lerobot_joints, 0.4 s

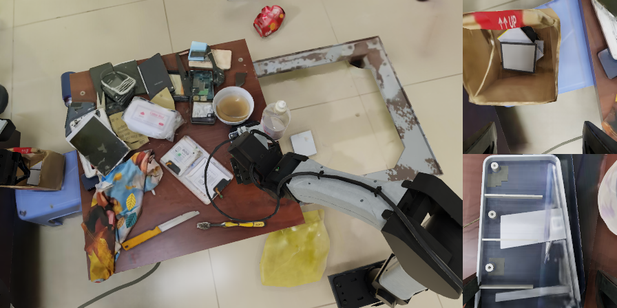R joints 36 108 60 -17 16 27, 361 -110 28, 49 1 -87, 8 -100 4, 78. L joints 16 124 118 -78 2 32, 427 426 145, 11 0 -99, -28 -96 -3, 61. Camera 146 12 768, 31 -9 -95, -25 -97 1
{"right_j1.pos": 35.8, "right_j2.pos": 108.0, "right_j3.pos": 60.0, "right_j4.pos": -16.9, "right_j5.pos": 16.3, "right_j6.pos": 26.8, "right_grip.pos": 79, "left_j1.pos": 15.8, "left_j2.pos": 124.2, "left_j3.pos": 118.1, "left_j4.pos": -78.1, "left_j5.pos": 1.7, "left_j6.pos": 31.8, "left_grip.pos": 62}

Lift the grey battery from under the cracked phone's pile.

{"right_j1.pos": 37.0, "right_j2.pos": 90.1, "right_j3.pos": 58.9, "right_j4.pos": -33.5, "right_j5.pos": 12.5, "right_j6.pos": 24.6, "right_grip.pos": 57, "left_j1.pos": 15.8, "left_j2.pos": 124.2, "left_j3.pos": 118.1, "left_j4.pos": -78.1, "left_j5.pos": 1.7, "left_j6.pos": 31.8, "left_grip.pos": 62}
